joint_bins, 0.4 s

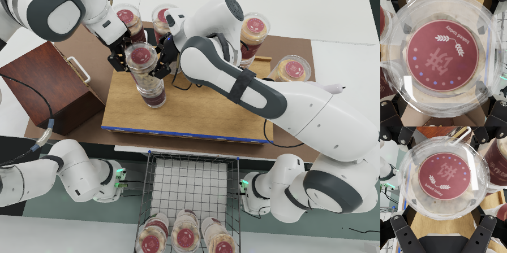R joints 78 -5 -30 -105 32 131 -56, 385 143 388, 0 67 -74, 100 0 0, 87. L joints -56 -28 22 -111 1 92 57, 385 216 397, 0 -20 -98, -100 -1 0, 86. Camera 2 -1 970, 27 -2 -96, 8 -100 4

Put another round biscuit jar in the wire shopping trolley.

128 108 147 104 112 141 150 224 134 103 110 107 127 123 113 216
